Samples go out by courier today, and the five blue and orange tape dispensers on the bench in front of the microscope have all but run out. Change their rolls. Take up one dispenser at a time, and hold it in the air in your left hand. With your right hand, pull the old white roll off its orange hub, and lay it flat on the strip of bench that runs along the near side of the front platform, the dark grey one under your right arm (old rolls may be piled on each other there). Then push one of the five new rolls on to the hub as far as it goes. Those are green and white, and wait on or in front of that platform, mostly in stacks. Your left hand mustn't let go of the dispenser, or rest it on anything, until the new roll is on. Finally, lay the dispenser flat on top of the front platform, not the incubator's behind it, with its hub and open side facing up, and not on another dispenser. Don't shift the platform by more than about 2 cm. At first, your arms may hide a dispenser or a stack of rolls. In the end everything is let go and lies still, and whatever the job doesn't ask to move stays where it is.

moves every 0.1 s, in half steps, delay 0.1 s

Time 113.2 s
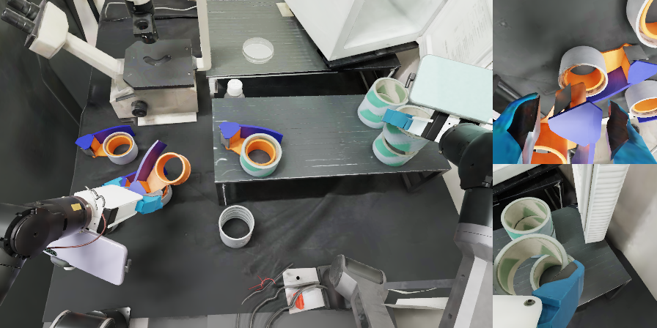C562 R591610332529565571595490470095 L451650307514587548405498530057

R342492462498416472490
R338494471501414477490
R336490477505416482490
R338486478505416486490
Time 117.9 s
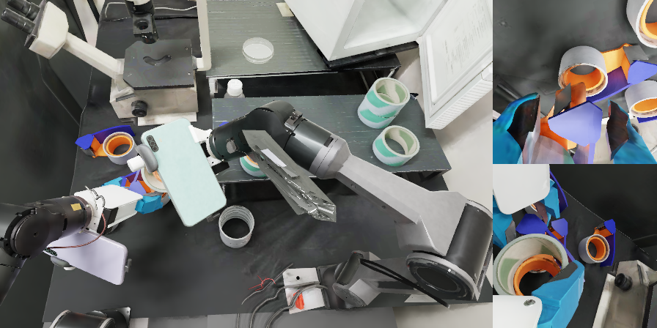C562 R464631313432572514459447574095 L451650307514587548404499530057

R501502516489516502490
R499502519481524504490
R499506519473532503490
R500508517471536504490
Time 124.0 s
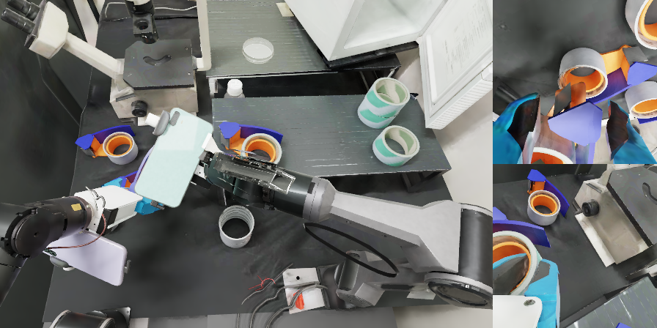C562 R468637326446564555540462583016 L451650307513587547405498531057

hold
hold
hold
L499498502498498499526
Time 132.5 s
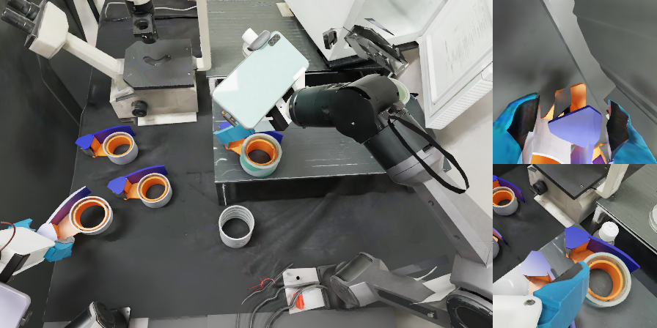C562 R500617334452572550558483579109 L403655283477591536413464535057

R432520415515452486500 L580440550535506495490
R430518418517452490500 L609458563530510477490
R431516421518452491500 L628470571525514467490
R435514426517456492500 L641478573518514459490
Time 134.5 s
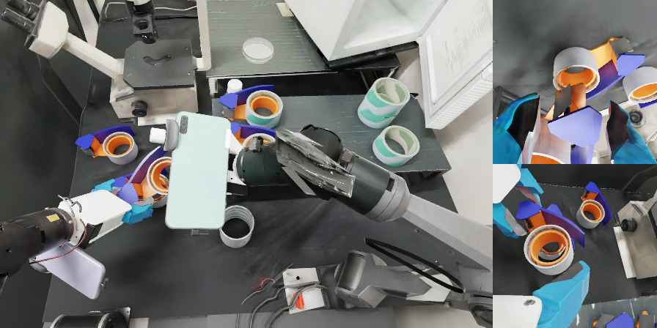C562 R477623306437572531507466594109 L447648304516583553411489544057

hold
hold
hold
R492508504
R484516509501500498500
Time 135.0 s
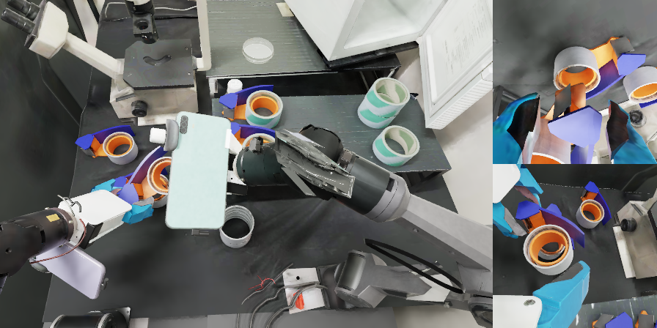C562 R477623306437572531506465594109 L447648304516583553411489544057

R466538518
R450556526
R446560529
R447556527502500501500
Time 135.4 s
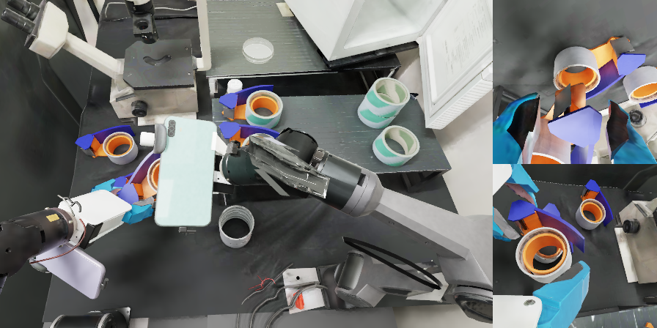C562 R470632310439573531506465593109 L447648304516583553411489544057

R459538520
R468524515
R483510508
R492502504
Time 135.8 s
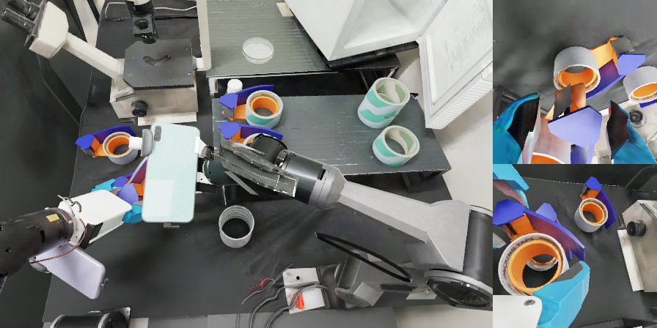C562 R465638313438572531506465593109 L447648304516583553411489544057

hold
hold
hold
hold
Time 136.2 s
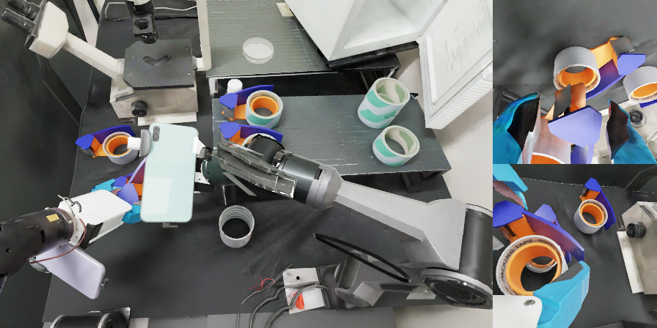C562 R464638313438572531506464593109 L447648304516583553411489544057

R498498499500500500460
R500498500500500500460
R500498500500500500463
R500498500500500500473
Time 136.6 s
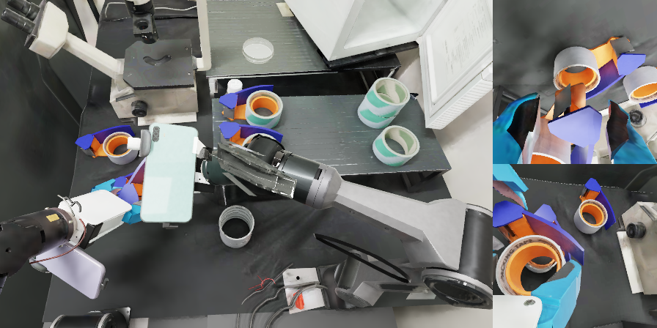C562 R464638313438572531506464593086 L447648304516583553411489544057

R500498500500500500473
R500498500500500500473
R499488494
R497476491
R495450482
R492428473
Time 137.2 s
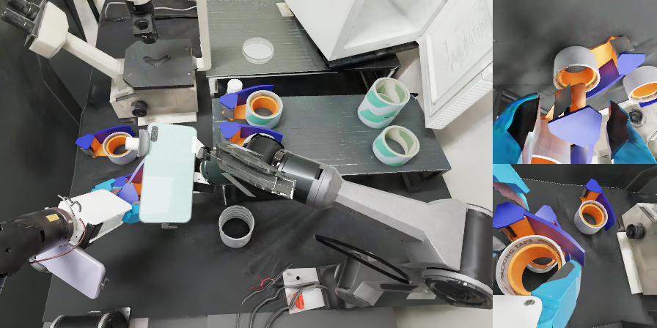C562 R464635312438572531505464593086 L448648305516583553411489544057

R504420466494502501490
R513418463492502502490
R548436455481504504490
R578456447472508505490
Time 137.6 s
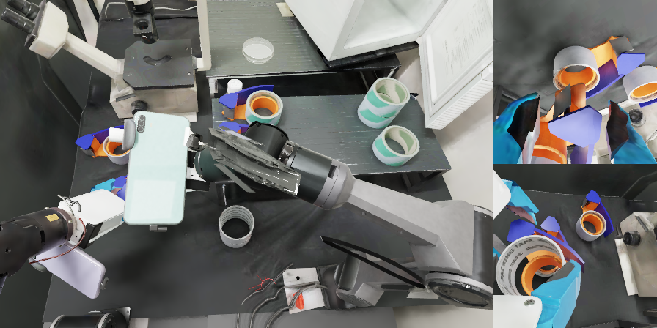C562 R465624307438573529505466594086 L447648305516583553411489544057

R610486435460510509490
R631512430454512510490
R634540432456516511490
R626554434459518513490
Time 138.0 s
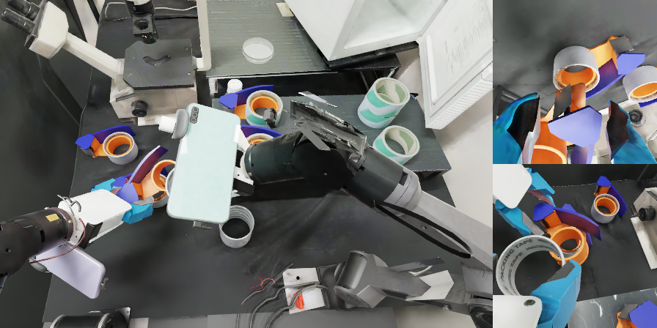C562 R485624298436575518515489598086 L447648305516583553411489544057

R608566453475518515490
R592574469487518515490
R559578485498512511490
R532580495503506507490
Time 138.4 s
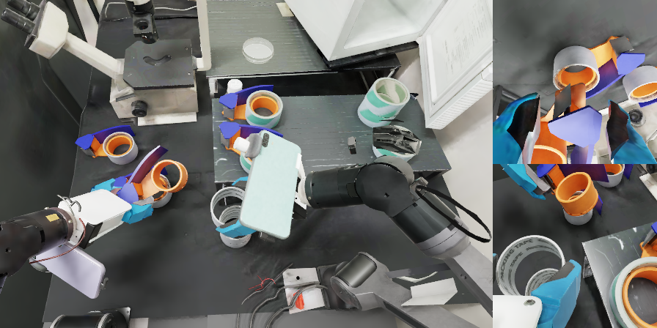C562 R503637292434573518527500596086 L447648305516583553411489544057

R510564500503502507490
R501550506503504507490
R495530507503504507490
R494518505501502506490
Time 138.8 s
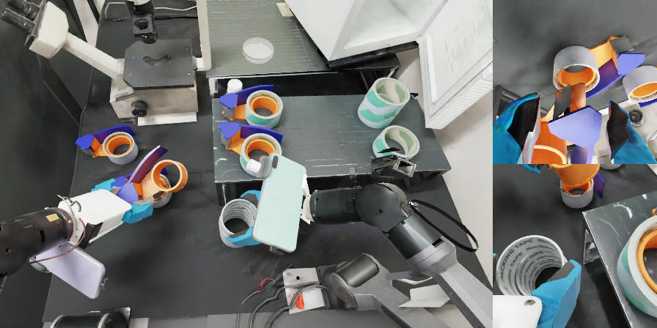C562 R505648292433572519527500596086 L447648305516583553411489544057

R493506503
R498506499
R499504497
R501504498
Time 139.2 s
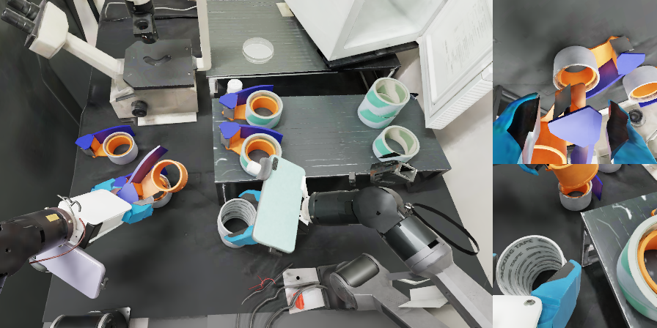C562 R504647292432570519526499596086 L447648305516583553411489544057

R501506498
R501506498
R501504498500502500521
R502504497500502500521
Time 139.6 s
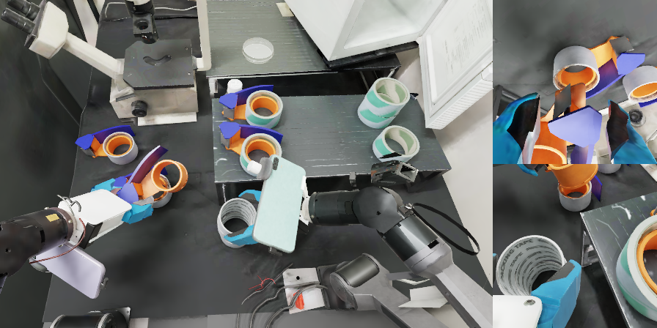C562 R504648293431570520527499596090 L447648305516583553411489544057

R499504497498502499516
hold
R499494502
R499494502
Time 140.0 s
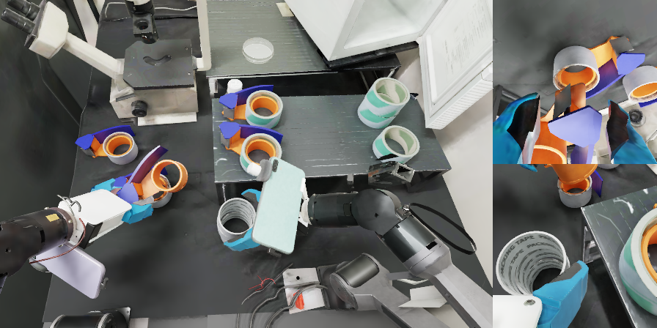C562 R504649292432571519528500596106 L447648305516583553411489544057

R499494502
R499494502
R499494502
R499496502
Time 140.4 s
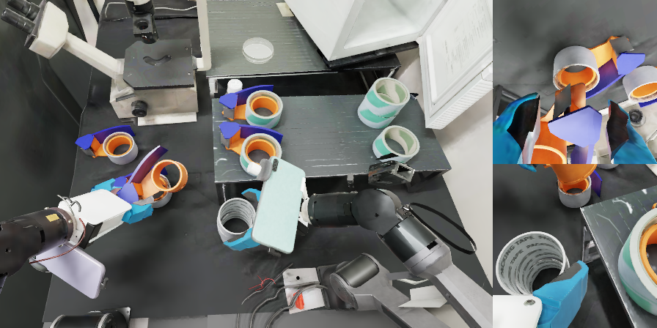C562 R504649292432571520528500596106 L447648305516583553411489544057

hold
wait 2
R500488500
R500478500
R501448496
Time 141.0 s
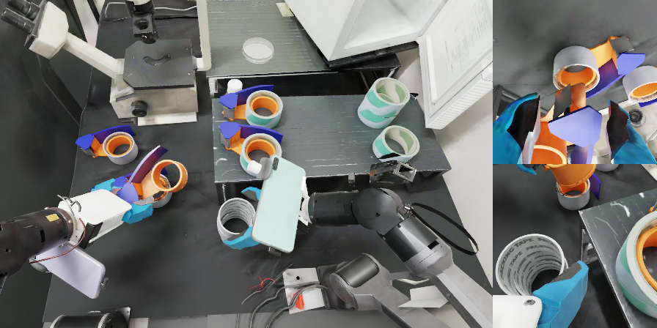C562 R504646293432570521528499596106 L447648305516583553411489544057

R504424491
R523416484507502497508
R542418481516504494508
R572436501522520493500
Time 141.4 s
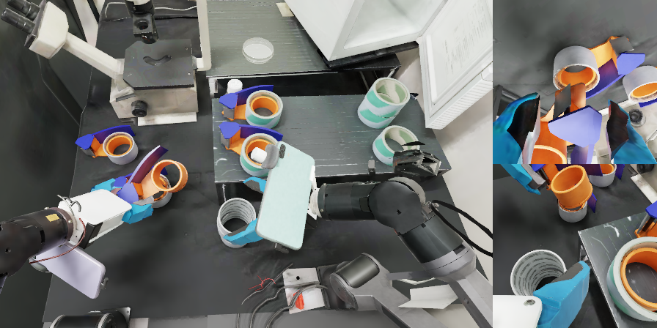C562 R506632293432569526529493595113 L447648305516583553411489544057

R592450522523536491500
R607462557516556494500
R617466583510572500500
R624474598502580501500
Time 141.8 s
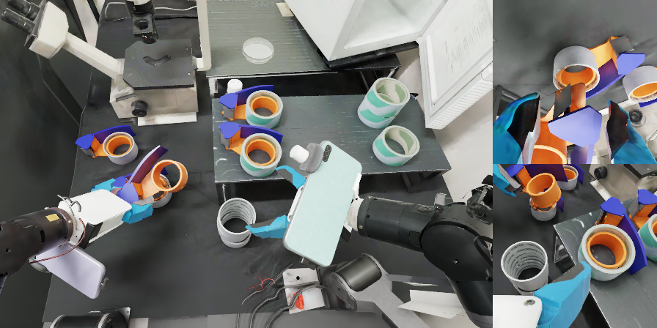C562 R522623300444565551553481583113 L447648305516583553411489544057

R628476600499582502500
R631476600498582503500
R632478598495580504500
R637478601494580505500
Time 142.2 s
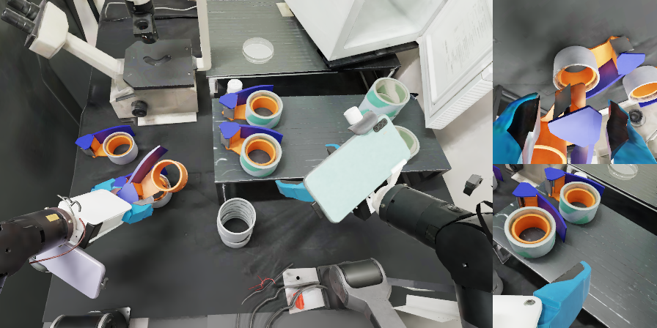C562 R542618315471565571585483550113 L447648305516583553411489544057

R639474605497580508500
R640472604499578512500
R641472602501576513500
R641472599503570514500
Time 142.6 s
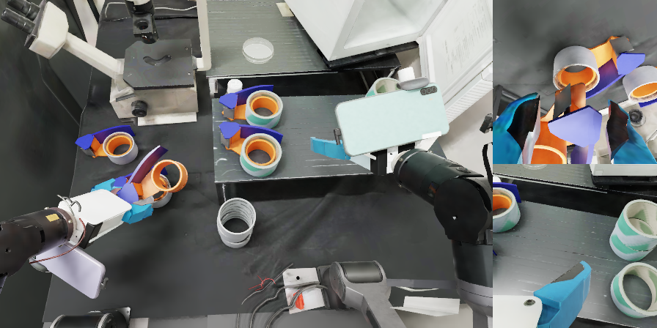C562 R564613331500566575599489509113 L447648305516583553411489544057

R641472599505568513500
R629474588508558513500
R612478577509550511500
R582486557509536508500
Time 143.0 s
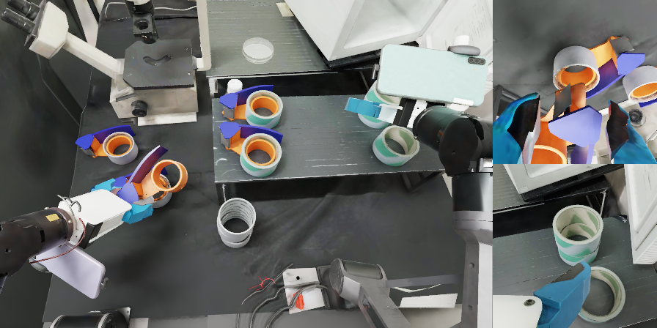C562 R584610346521565573597497475113 L447648305516583553411489544057

R558488540507524507500
R536492522505514503500
R520496514502506501500
R509500508
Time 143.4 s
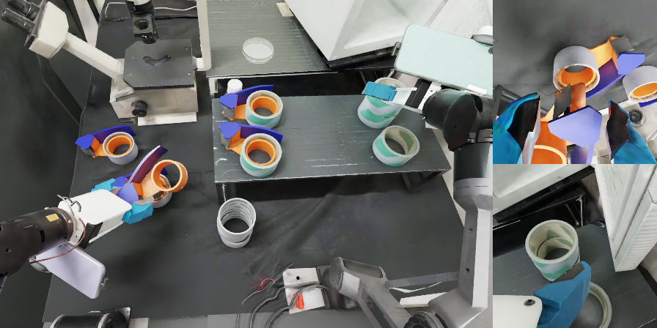C562 R591609350526564572594500465113 L447648305516583553411489544057

R507500507
R505502506
R507502505
R505502503
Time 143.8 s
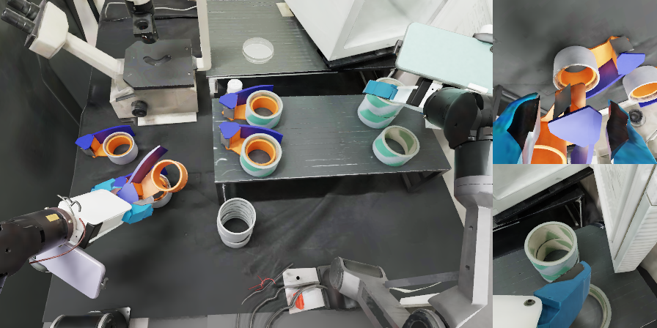C562 R591609351527564572594500465113 L447648305516583553411489544057

hold
hold
hold
hold
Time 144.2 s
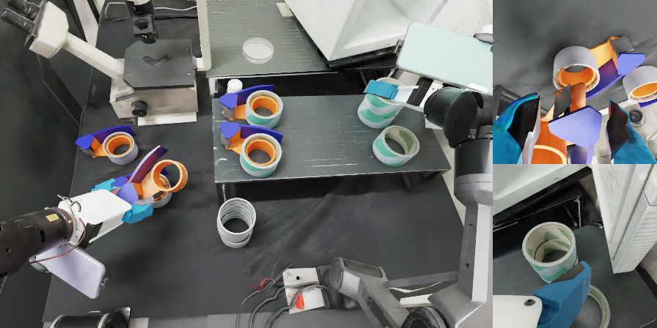C562 R592609351527564572593500464113 L447648305516583553411489544057

hold
R503506509
R506514519501500498500
R518532541
R524550560
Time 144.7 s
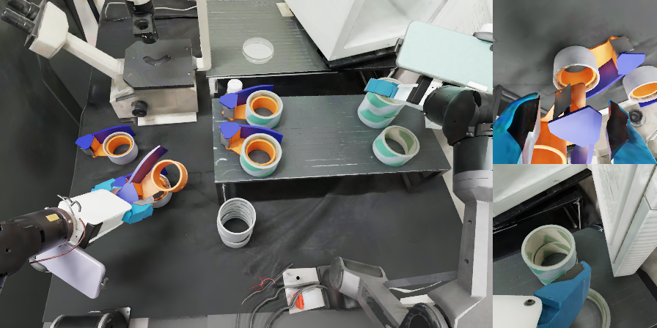C562 R593610354527563573593501464113 L447648305516583553411489544057

R527560563
R524558557499500497500
R515544542
R510532531
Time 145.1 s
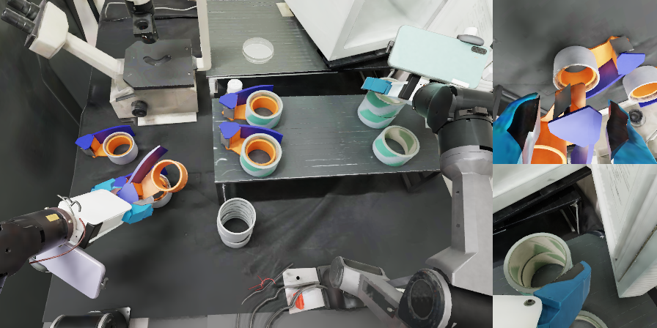C562 R597619364528563572593500464113 L447648305516583553411489544057

R506518516
R504510505
R503508499
R502508497
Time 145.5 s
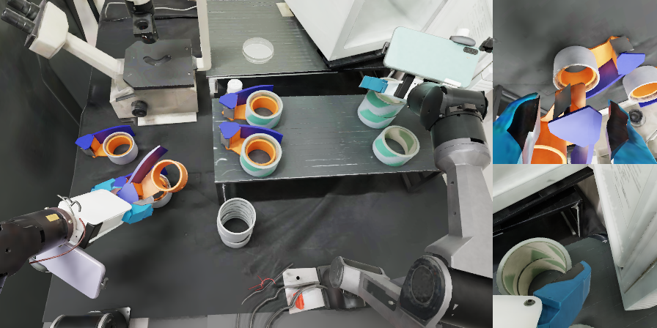C562 R598620367528562573593500465113 L447648305516583553411489544057

R502508497
R502508494
R501506496497500501460
R499504497499500502460
R499502497500500500462
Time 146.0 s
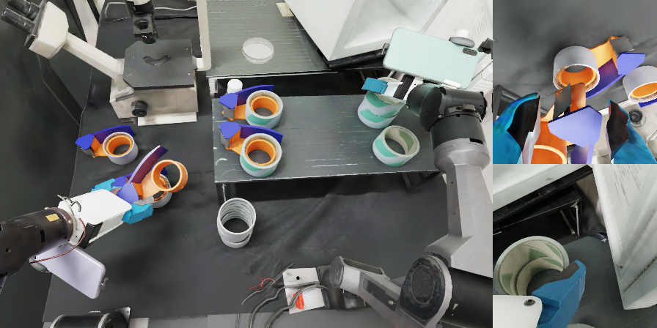C562 R598621367528563573593499464094 L447648305516583553411489544057

R499502497500500500468
R498502499499500502468
R499502497499500502468
R499488497
R499476497
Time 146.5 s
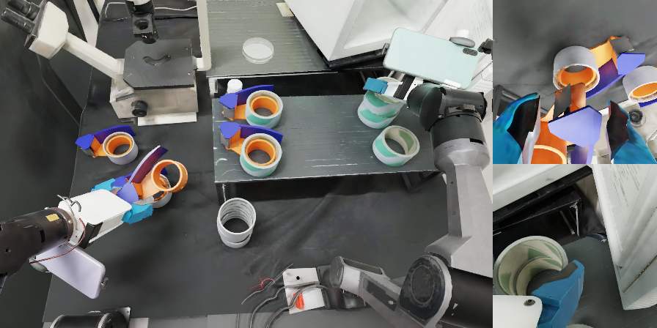C562 R598621367528563572593499464094 L447648305516583553411489544057

R497448498500498500490
R493422500
R465416491501486491490
R438424481499476487490
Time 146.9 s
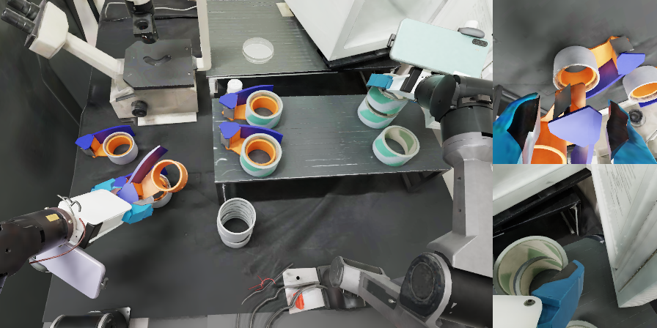C562 R598614365528564571594499465094 L447648305516583553411489544057

R394450463495460482490
R365464449496448478490
R349472440499440477490
R344482434500436478490
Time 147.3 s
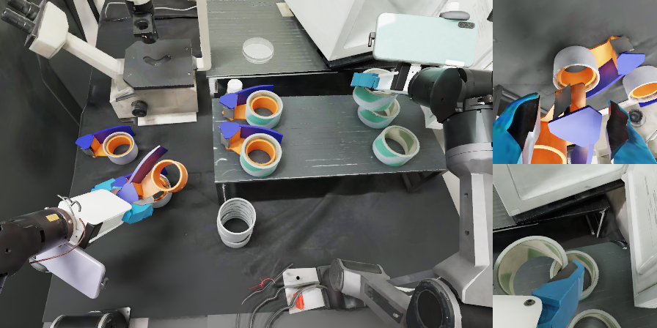C562 R577608358515565575599489491094 L447648305516583553411489544057

R342488433502434482490
R341490432505434486490
R339490430505432489490
R339488430507430490490
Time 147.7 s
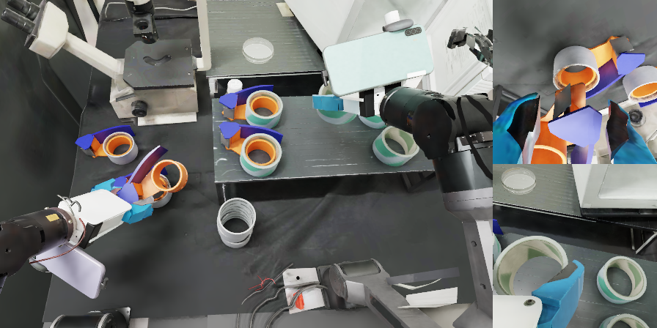C562 R552608347492565576594479527094 L447648305516583553411489544057

R340490429510428490490
R341490424510426490490
R343492421511426491490
R345492422513426492490
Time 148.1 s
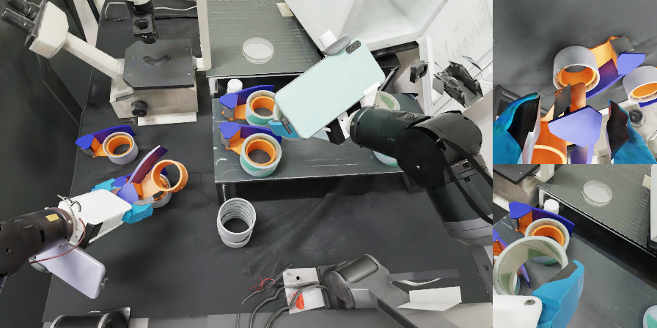C562 R526609335466565568574473562094 L447648305516583553411489544057

R346496421516426491490
R343496421517426492490
R341502420518426491490
R343506421518428491490
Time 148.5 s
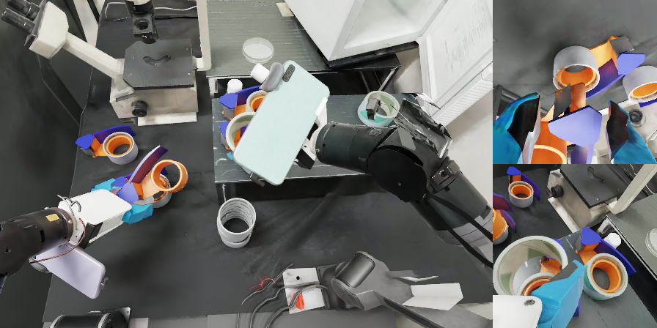C562 R502612321444564553540465585094 L447648305516583553411489544057

R343508421526428491490
R343504421531428490490
R351502427536432493490
R360506432538436494490
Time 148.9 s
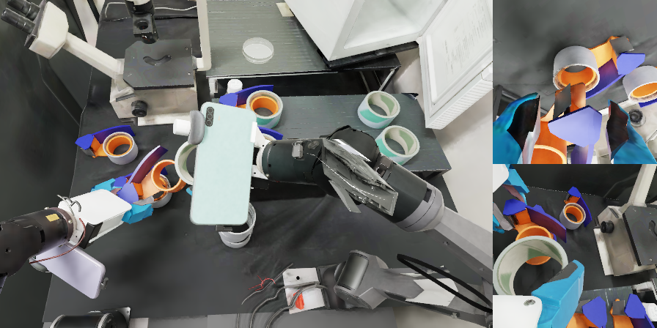C562 R478618307432565534499453588094 L447648305516583553411489544057

R392518455533450498490
R421528477525464503490
R455526495515480506490
R475524507510490507490
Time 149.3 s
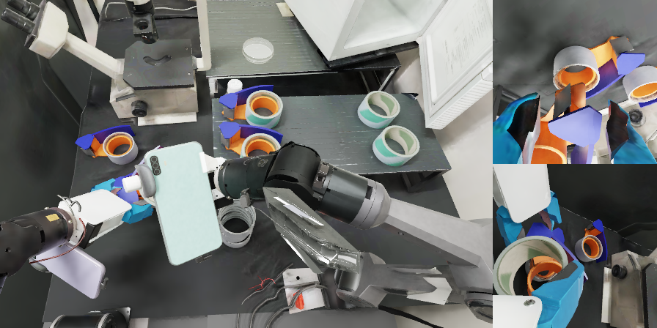C562 R464625301427564526477442578094 L447648305516583553411489544057

R487504508505496506490
R489490509505498506490
R488480506505500506490
R488480506503500507490
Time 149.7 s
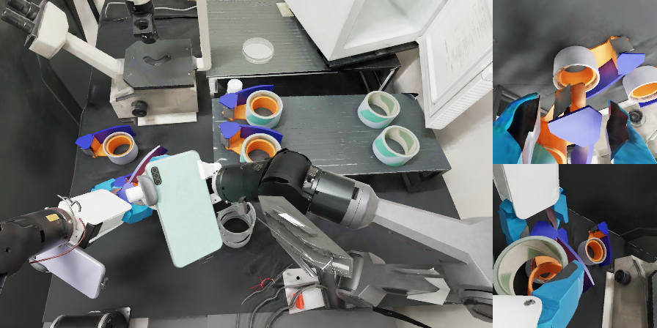C562 R464628302427563525476441577094 L447648305516583553411489544057

R489482505503500507490
R489482505504500505490
R491484503
R494486501
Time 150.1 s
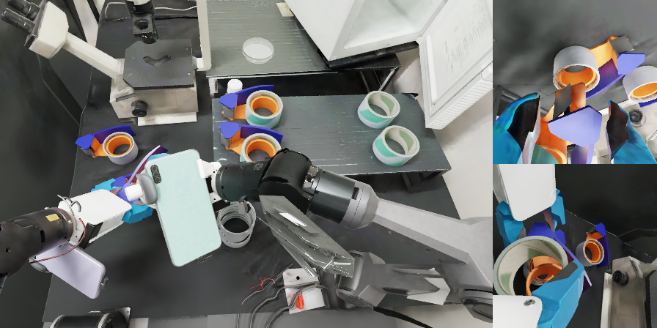C562 R463627302426562526477441577094 L447648305516583553411489544057

R494490501
R497492501
R497496501
hold
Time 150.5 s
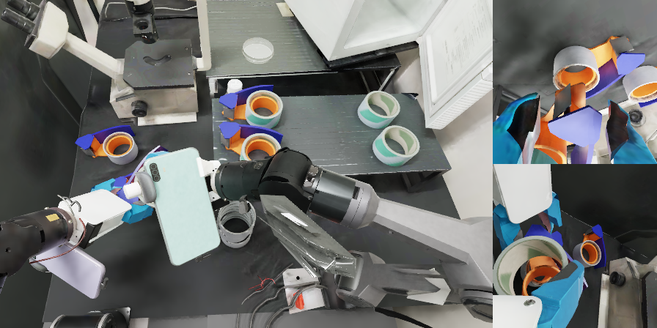C562 R463626303425561526478440577094 L447648305516583553411489544057

hold
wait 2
R500504500
R499508502
R499514504498500496490
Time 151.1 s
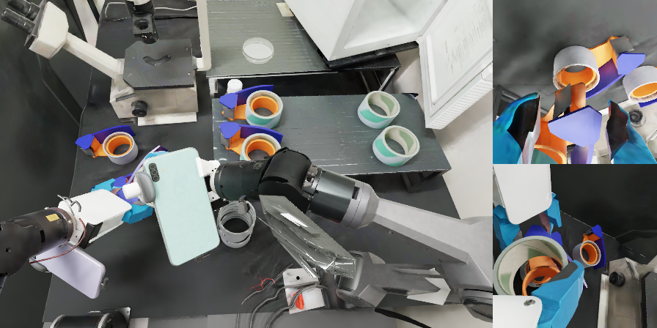C562 R462626303425561526478440577094 L447648305516583553411489544057

R501522506
R503526507500500493490
R504526508500500493490
R505520513
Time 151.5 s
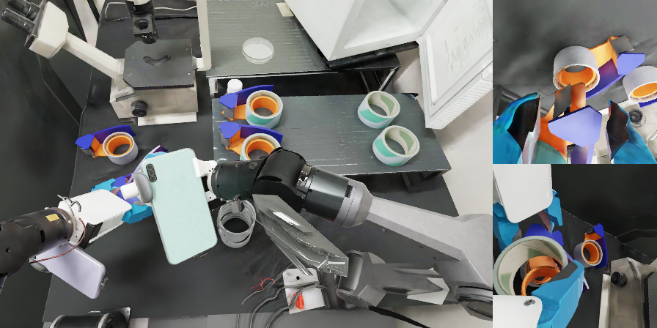C562 R462629303426563526477441577094 L447648305516583553411489544057

R506514519498504496490
R508504527499506497490
R505498528500506500490
R506496523497508501490
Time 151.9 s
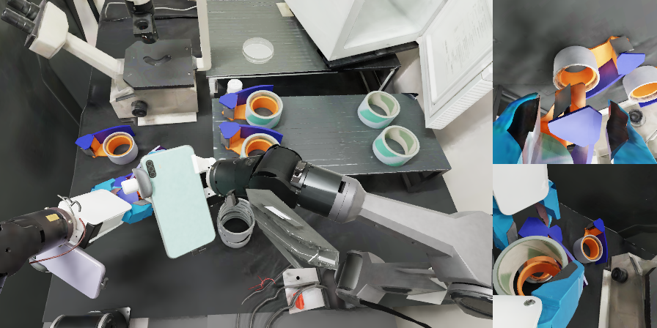C562 R462630307428563528478441578094 L447648305516583553411489544057

R505498518494508501490
R504502515487514505490
R505502518478522507490
R505506518472528510490
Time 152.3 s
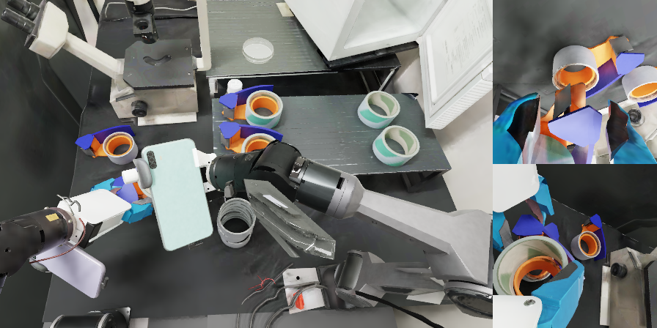C562 R463630309429564529484445582094 L447648305516583553410489543057

R501508516466532511490
R502514511473526508490
R502518504478518504490
R502522504483514500490
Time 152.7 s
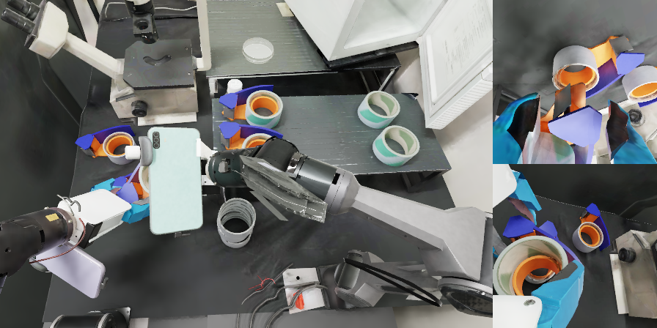C562 R462631310430565530498457590094 L447648305516583553411489543057

R504528508485512497490
R504530512487512498490
R505532513488512496490
R506526512491508496490
